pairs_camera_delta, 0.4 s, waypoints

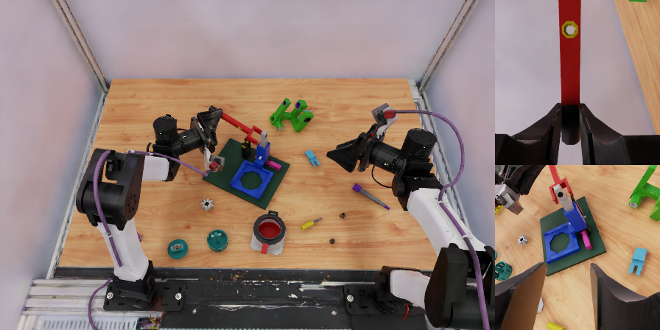R 226 -39 883, -77 -43 48, 63 -37 68, 47. L -81 -141 1004, 84 -39 37, -21 39 89, 18. Camera 954, -2 -52 -86

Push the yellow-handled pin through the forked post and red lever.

R: rotation rx=-0.1 ry=+0.0 rz=+0.0 grip=+1 | L: position x=-1 y=+10 z=+13 rotation rx=-0.3 ry=-0.2 rz=-0.1 grip=-15
